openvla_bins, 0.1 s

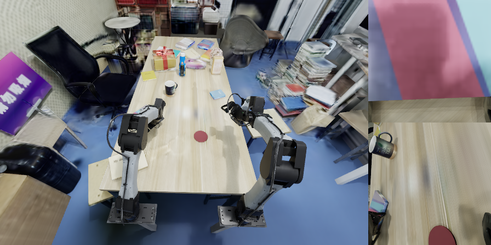R 253 -58 860, -45 -20 87, 69 55 48, 98. L -223 10 1004, -39 27 88, 64 -60 47, 98. Camera 802, 3 -64 -77

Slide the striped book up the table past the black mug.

128 128 128 128 128 128 255 123 125 130 129 127 128 255
